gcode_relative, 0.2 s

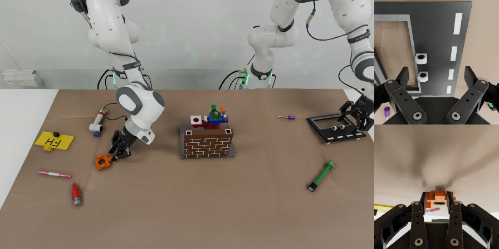R 583 -356 24, 31 -62 -72, 89 46 -1, 38. L 456 694 57, 22 -22 -95, 97 17 18, 87. Camera 1058 -40 876, -60 1 -80, 0 100 1

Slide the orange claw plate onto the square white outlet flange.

T1 G91 G1 X0.0 Y0.0 Z0.0 A0.0 B0.0 C0.0 S33.9
T2 G91 G1 X0.0 Y0.0 Z0.0 A0.0 B0.0 C0.0 S87.2
